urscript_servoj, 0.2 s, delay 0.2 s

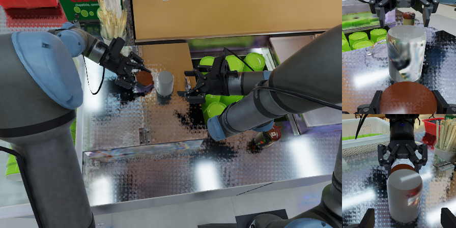R joints -76 -129 -129 39 134 -30, 530 -122 168, 38 81 -44, 91 -43 0, 85. L joints -86 -136 -85 -91 38 139, 589 3 121, -38 -81 -44, -91 42 0, 65. Camera 91 22 855, 42 -12 -90, -13 -99 7
servoj([-1.3248, -2.2577, -2.2539, 0.6722, 2.3415, -0.5230]) # right
rq_move(7) # right
servoj([-1.5068, -2.3733, -1.4761, -1.5858, 0.6682, 2.4198]) # left
rq_move(66) # left

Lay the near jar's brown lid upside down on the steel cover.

servoj([-1.3612, -2.2096, -2.2783, 0.5609, 2.3669, -0.6246]) # right
rq_move(8) # right
servoj([-1.5070, -2.3846, -1.4788, -1.5743, 0.6670, 2.4216]) # left
rq_move(182) # left
